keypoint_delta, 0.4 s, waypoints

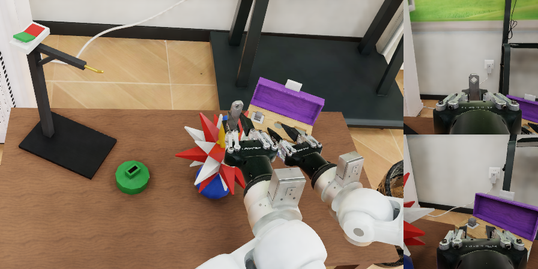R 302 754 620, -39 28 88, 91 0 40, 37. L 160 597 512, -18 17 97, 98 -1 18, 20. Camera 1130, 13 79 60, 99 -16 0

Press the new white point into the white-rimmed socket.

R491507509502500499493500497 L500504500481502495520502502
